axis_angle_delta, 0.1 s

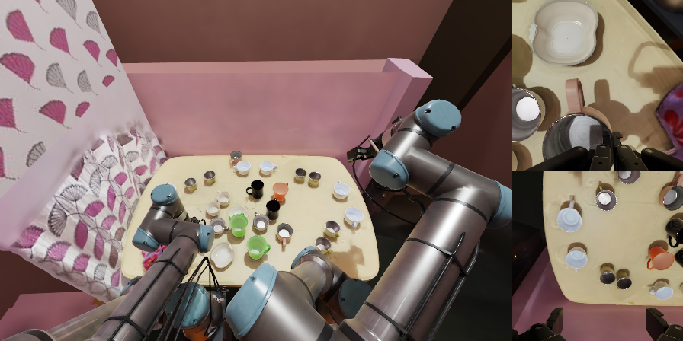R 376 -318 416, 48 1 -88, 0 100 1, 88. L 266 334 84, 0 0 -100, -69 72 0, 5. Camera -129 47 932, 67 0 -74, -1 -100 -1

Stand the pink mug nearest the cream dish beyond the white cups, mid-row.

left position: 7.2 -2.2 3.9; rotation: 0.00 0.00 -1.00 5.6; gripper: 0.0
